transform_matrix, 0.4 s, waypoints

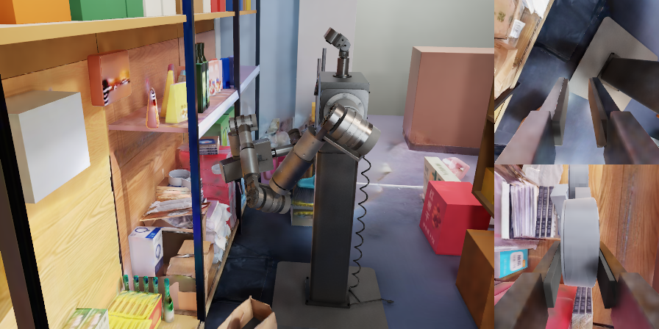R 431 -206 468, 92 36 -15, 14 6 99, 22. L 367 83 445, -11 -21 -97, -85 -48 20, 15. Camera 132 1705 1155, 13 -93 -34, -99 -14 0
right matrix: -0.364 0.139 0.921 0.431 0.931 0.059 0.359 -0.206 -0.004 0.989 -0.151 0.468; gripper: 0.022
left matrix: 0.510 -0.853 -0.114 0.367 -0.852 -0.481 -0.207 0.083 0.122 0.202 -0.972 0.445; gripper: 0.015

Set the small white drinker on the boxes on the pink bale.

right matrix: -0.153 0.077 0.985 0.502 0.988 0.018 0.152 -0.319 -0.006 0.997 -0.079 0.529; gripper: 0.010
left matrix: 0.513 -0.849 -0.123 0.368 -0.850 -0.483 -0.211 0.083 0.119 0.213 -0.970 0.445; gripper: 0.014
